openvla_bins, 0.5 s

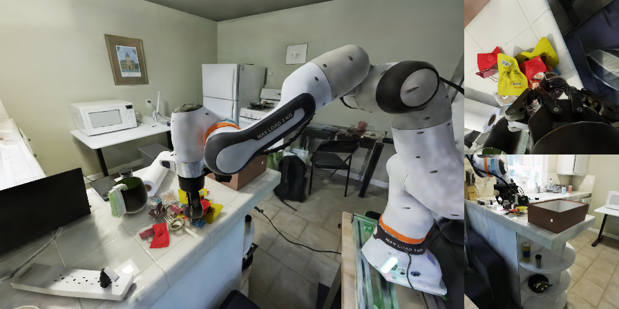R -125 189 591, -6 88 47, 34 47 -82, 50. Camera 471, 2 -91 -42

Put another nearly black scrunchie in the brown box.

132 69 110 117 130 125 28
